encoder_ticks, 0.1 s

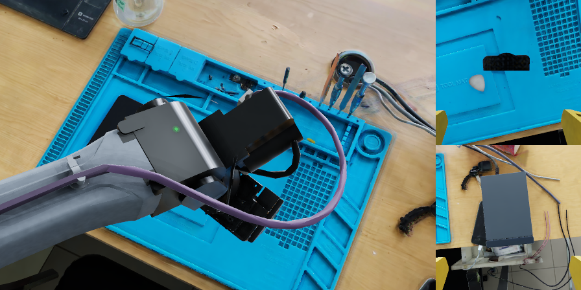R joints -12 77 99 -84 -6 -11, 274 -296 311, 47 1 -88, 0 -100 -1, 93. L joints -29 99 79 -57 -5 -19, 326 90 120, 24 -3 -97, -16 -99 -1, 87. Camera 161 -13 783, 29 20 -94, 51 -86 -2
1913,2923,3170,1093,1977,1928,93,1716,3175,2946,1401,1988,1826,87

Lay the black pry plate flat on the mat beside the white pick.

done
